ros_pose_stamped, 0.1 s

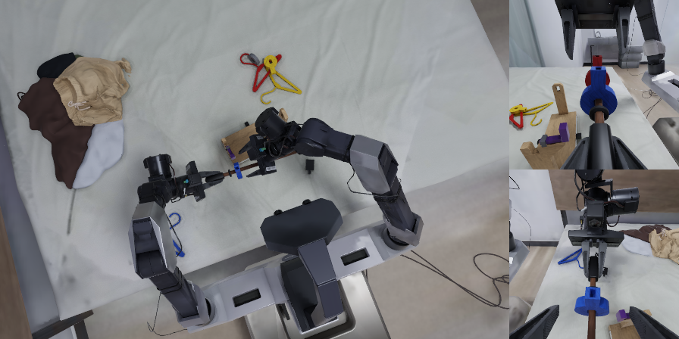R 336 48 330, 2 71 -71, 100 -3 0, 67. L 337 143 260, -3 -88 -46, -100 4 1, 20. Camera 173 82 1302, 14 -5 -99, -34 -94 0
right_pose: {position: {x: 0.3360, y: 0.0479, z: 0.3300}, orientation: {x: -0.661, y: -0.644, z: -0.277, w: 0.266}}
right_gripper: {position: 0.0669}
left_pose: {position: {x: 0.3369, y: 0.1429, z: 0.2603}, orientation: {x: 0.596, y: -0.615, z: 0.357, w: 0.374}}
left_gripper: {position: 0.0198}

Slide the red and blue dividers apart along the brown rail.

right_pose: {position: {x: 0.3352, y: 0.0543, z: 0.3246}, orientation: {x: -0.663, y: -0.645, z: -0.271, w: 0.266}}
right_gripper: {position: 0.0678}
left_pose: {position: {x: 0.3367, y: 0.1429, z: 0.2604}, orientation: {x: 0.595, y: -0.615, z: 0.357, w: 0.375}}
left_gripper: {position: 0.0000}
